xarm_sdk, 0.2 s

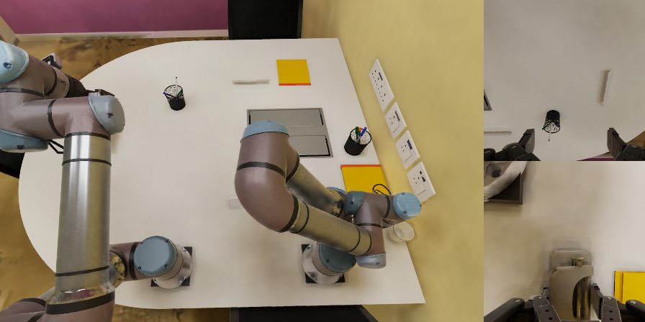R 130 -461 21, 10 0 -100, 100 0 10, 50. L 380 429 476, 49 -1 -87, 3 100 0, 87. Camera -160 11 1043, 51 0 -86, -2 -100 -1
right.set_servo_cartesian([130.0, -461.1, 21.0, 174.5, 0.0, 89.9])
right.set_gripper_position(489)
left.set_servo_cartesian([379.9, 429.1, 475.9, 180.0, 29.4, 178.4])
left.set_gripper_position(845)

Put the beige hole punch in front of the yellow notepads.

right.set_servo_cartesian([129.9, -461.3, 21.0, 174.5, 0.0, 89.9])
right.set_gripper_position(691)
left.set_servo_cartesian([380.0, 429.0, 476.0, 180.0, 29.5, 178.4])
